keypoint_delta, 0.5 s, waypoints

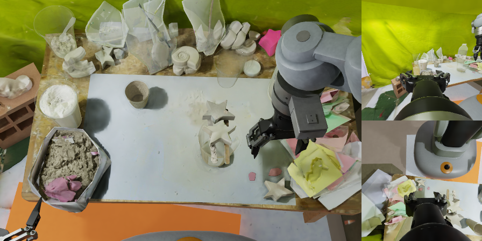R 188 852 275, 2 98 -18, -100 0 -9, 81. L -308 826 197, 25 25 94, 97 0 -26, 102. Camera 961, 0 93 38, 100 0 0

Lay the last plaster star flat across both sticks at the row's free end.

R515571446506500508498501500
